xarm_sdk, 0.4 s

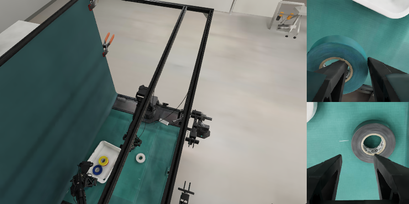R 13 -107 79, 0 2 -100, 100 -9 -1, 37. L 188 282 129, -1 0 -100, -95 -30 1, 22. Camera -314 368 1459, 17 -55 -82, -95 -30 0
right.set_servo_cartesian([12.6, -106.9, 78.6, -179.6, -1.2, 84.6])
right.set_gripper_position(480)
left.set_servo_cartesian([187.6, 281.9, 129.3, 179.5, 0.1, -72.5])
left.set_gripper_position(290)

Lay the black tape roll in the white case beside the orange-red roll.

right.set_servo_cartesian([12.9, -108.7, 74.4, -179.8, -1.1, 84.4])
right.set_gripper_position(476)
left.set_servo_cartesian([187.6, 281.9, 129.3, 179.5, 0.1, -72.6])
left.set_gripper_position(0)
